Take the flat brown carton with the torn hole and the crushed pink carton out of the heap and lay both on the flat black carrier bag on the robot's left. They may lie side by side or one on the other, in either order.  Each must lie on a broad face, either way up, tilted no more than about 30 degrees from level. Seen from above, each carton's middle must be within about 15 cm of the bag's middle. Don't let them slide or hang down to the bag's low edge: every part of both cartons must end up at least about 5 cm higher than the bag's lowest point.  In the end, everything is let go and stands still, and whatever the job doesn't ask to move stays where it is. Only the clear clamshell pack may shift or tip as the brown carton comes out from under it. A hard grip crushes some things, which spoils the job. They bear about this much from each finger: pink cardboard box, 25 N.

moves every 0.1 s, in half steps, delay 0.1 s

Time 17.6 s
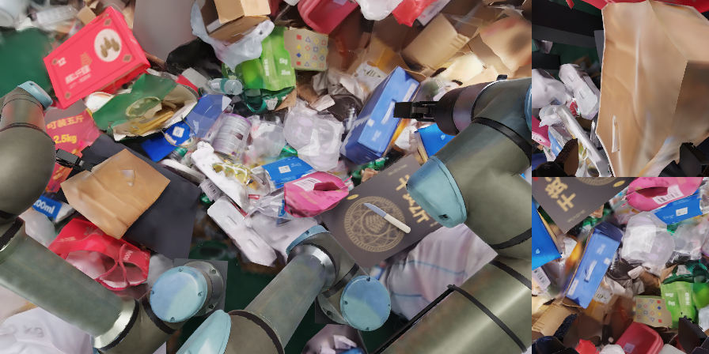C573 R582636327504588548400501507088 L360738330570568476435574518087

L469480510
L469482510
L472482510
L475480508
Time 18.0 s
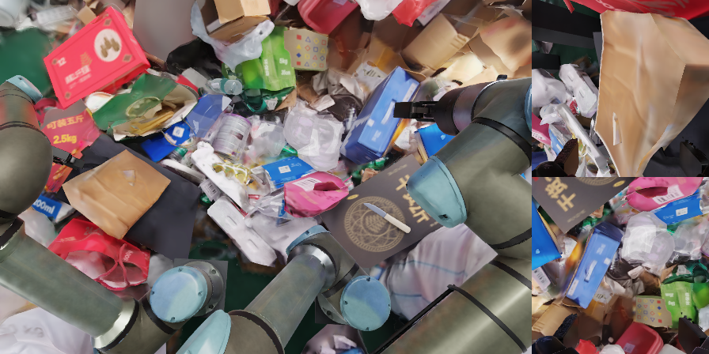C573 R582636327504588548400501507088 L355735332570568476435573518087

L478468508
L479456510
L491434511
L499418511
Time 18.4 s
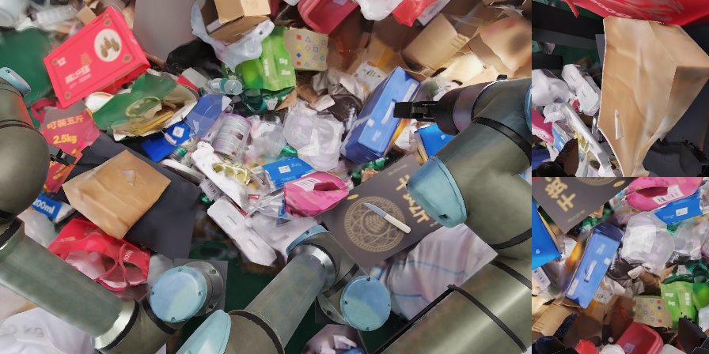C573 R582636327504588548400501507088 L351729334570568476435574518087

L506406510
L508404512
L505438509
L502470506
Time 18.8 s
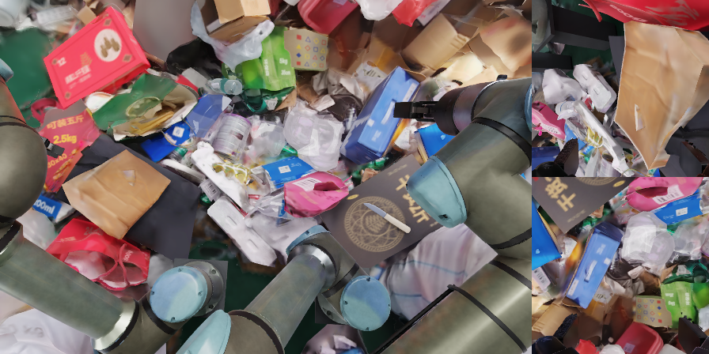C573 R582636327504588548400501507088 L352714335570568476435574518087

L501496504
L501496502
L501496502
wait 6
L544496505489490509495
L586492511480478520495
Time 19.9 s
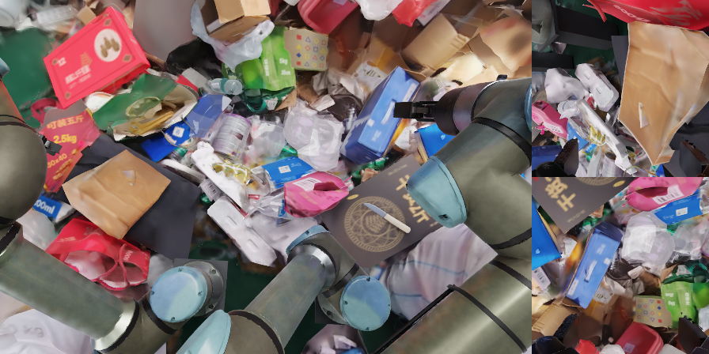C573 R582636327504588548400501507088 L353712335569568476434573517087

L618488515474470528489
L617490514473470530494
L618490513473470530489
L617490514473470530495
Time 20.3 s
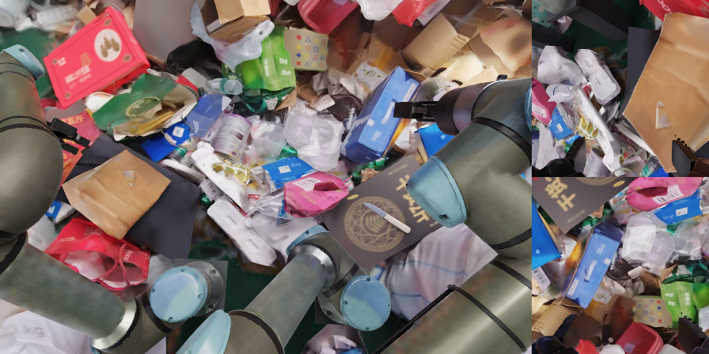C573 R582636327504588548400501507088 L372710338562575476422562493077

L615490512474470528490
L617490514472470529495
R496534501488500505500 L615490512472468529490
R493566504477500509500 L617490514473468530495
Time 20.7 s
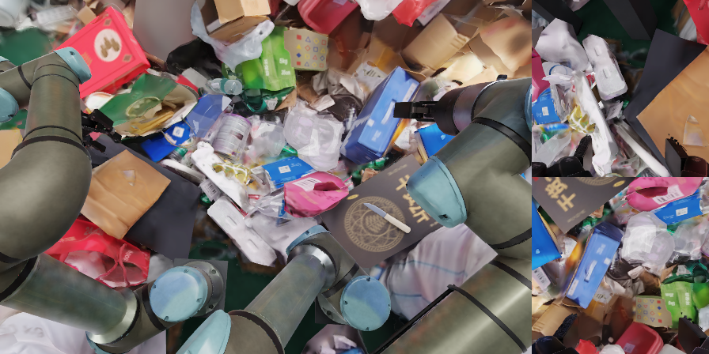C573 R582637327504588548400501507088 L394708340552581474416543468066

R488592505468500512500 L614492511475470529490
R490590506468502512500 L614492511475472529494
R488592505469502513500 L609496508474472528490
R488592505469502513500 L607498509475472526494
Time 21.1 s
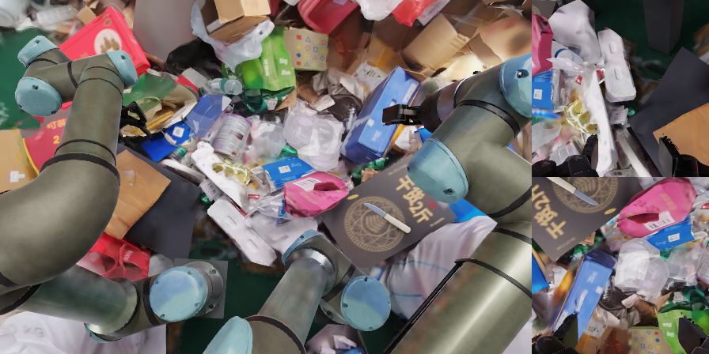C573 R580652328498595531400496507088 L415706342542585469418520446056

R488592505469500513500 L605502506477474525490
R488590505468500512500 L603502504477474525494
R490590503468500512500 L598506501478476524490
R490590503468500512500 L597508499478476524494
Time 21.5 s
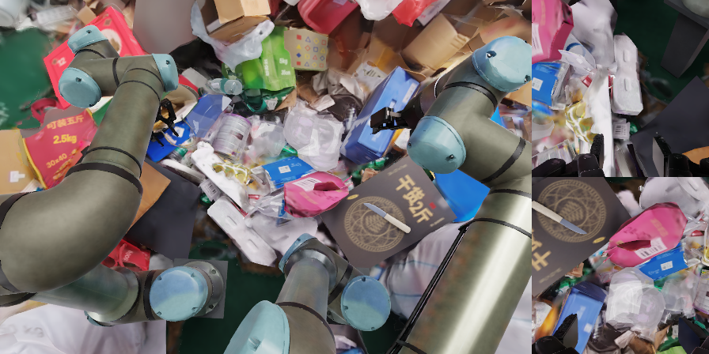C573 R578668329491599512401489509088 L435706344534586462427498432046

R488590505468500512500 L600512497478476524492
R488590505469502513500 L607516496477474525500
R488586505469502513500 L614524492475472526500
R490588503469502513500 L619530489475472526500
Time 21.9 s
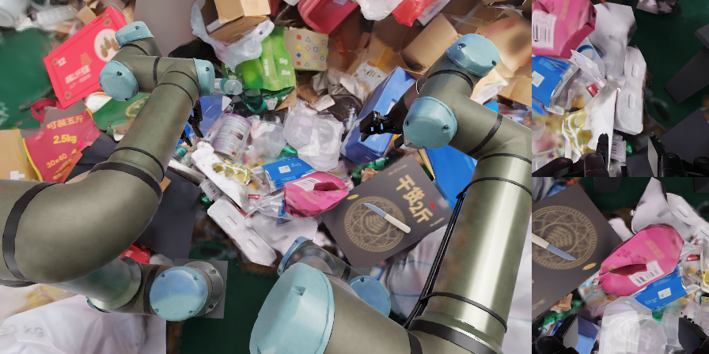C573 R576685330483598492402484513088 L454708343527585455441478423038

R488586505468500512500 L618536484477474525500
R490588506468500512500 L612542481478476524500
R490586506468500512500 L607548478480478522500
R490588506468500512500 L601552474480478520500
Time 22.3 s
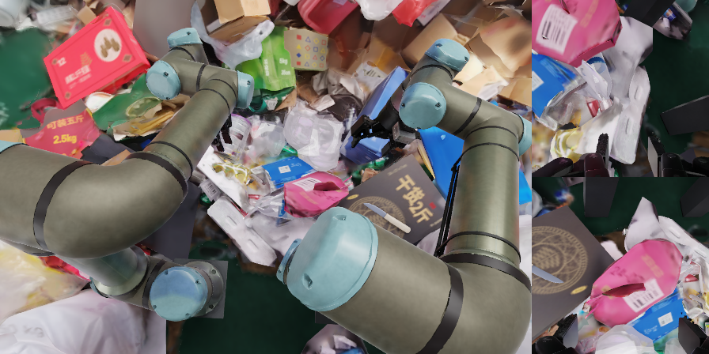C573 R574701331475593472404479517088 L475715340522582447459458419038

R490586506468500512500 L599556471481480518500
R490586506469500513500 L595558470481480518500
R490586503471502512500 L595558470483482520500
R490586503471502512500 L595558470481480518500
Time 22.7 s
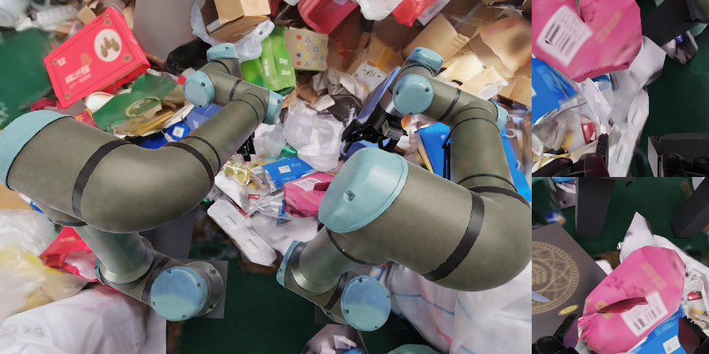C573 R572717332468583454405476521088 L493724335520578440476445420038

R490580501474500509500 L588558470483482517500
R490576498477500509500 L579558470486484514500
R491568492482500507500 L558554472491490511500
R492564488485500504500 L544550471494492508500
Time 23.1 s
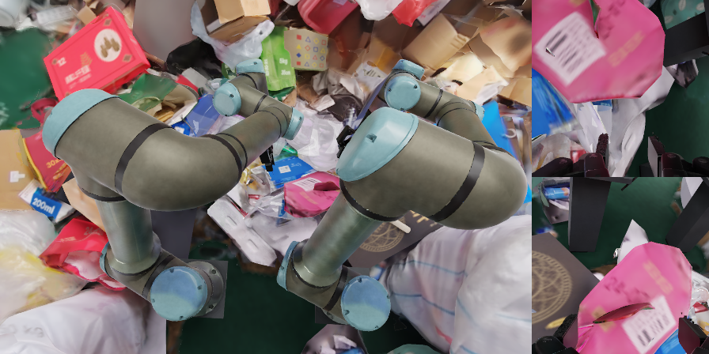C573 R570731332463573442407474526088 L509734330519574435490435424038

R493554482493500501500 L525546474495496504500
R493550477 L518546472
R492546472 L509546474
R495546473 L508546472
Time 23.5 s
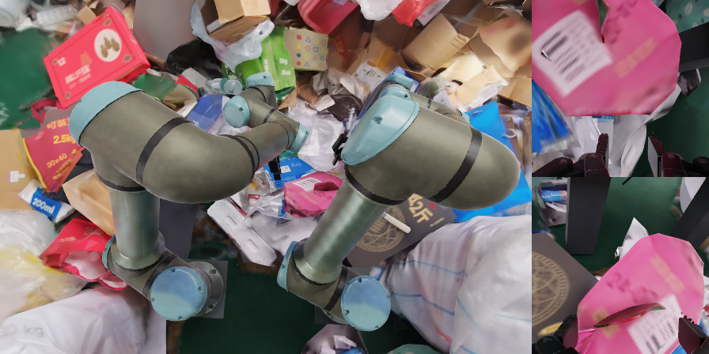C573 R569741328462570439407474527088 L514743325519572434494433426038

R497530481 L504528483
R499514493 L502514493
hold
hold
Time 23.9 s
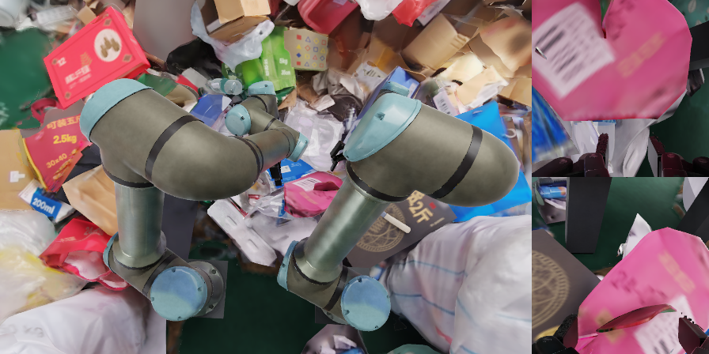C573 R568746326462569439407474527088 L515747322519572433494433426038

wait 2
R507514486498496504500 L501518483498494504500
R513530476497494505500 L506532466497490505500
R510542463498494504500 L507546452497492503500
R500544460 L505548454
R495542460 L502548456
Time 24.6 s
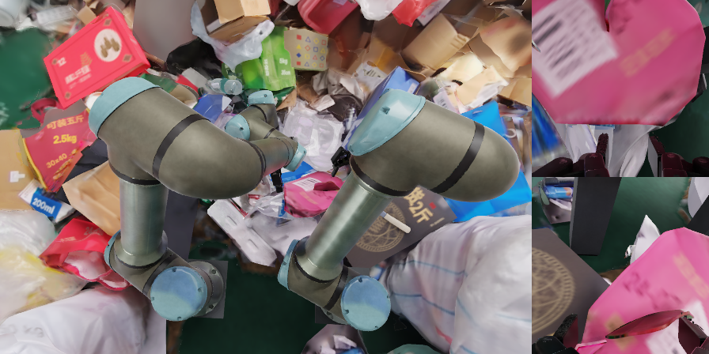C573 R569751321463568437407472525088 L516753317520572433498432426038

R495540463 L503544458
R488532468 L506536464
R482526473 L507532468
R479520481 L507524478
